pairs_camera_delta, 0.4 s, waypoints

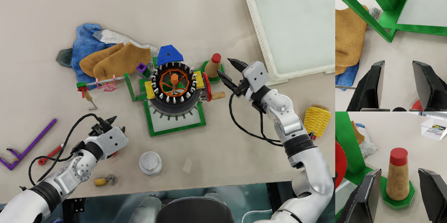R 152 -113 878, -65 -62 43, 74 -65 17, 41. L -128 33 880, 43 -56 71, 55 79 28, 32. Camera 927, 0 -26 -96

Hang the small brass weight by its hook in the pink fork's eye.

R: position x=+0 y=+0 z=+0 grip=+1 | L: position x=-6 y=+9 z=-2 rotation rx=-2.4 ry=-18.2 rz=+3.1 grip=+2
